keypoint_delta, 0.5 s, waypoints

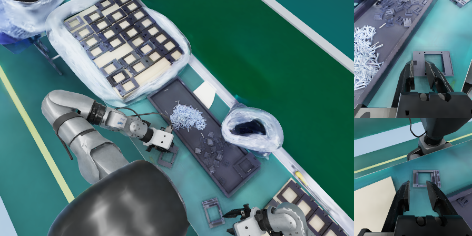R 153 609 -131, -68 70 -22, -30 1 95, 34. L -26 649 103, 66 71 -25, -36 0 -93, 24. Camera 663, 0 95 31, 100 0 0

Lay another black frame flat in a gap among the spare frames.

R500500500501500496499500504 L483440525504501511496500489
